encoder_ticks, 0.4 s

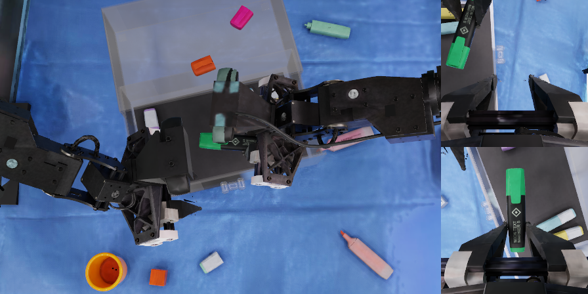R joints -1 8 21 -2 37 7, -1 -21 128, 3 43 -90, 100 -8 -1, 24. L joints -16 -7 38 25 22 -49, -82 65 147, 0 -62 -78, -98 -17 14, 43. Camera -166 1 782, 23 3 -97, 1 -100 -3
2040,2141,2289,2022,2471,2124,24,1863,1966,2486,2337,2299,1489,43

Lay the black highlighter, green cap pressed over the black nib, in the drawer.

2078,2262,2107,1925,2593,2416,0,1706,2099,2368,2531,2463,1118,44
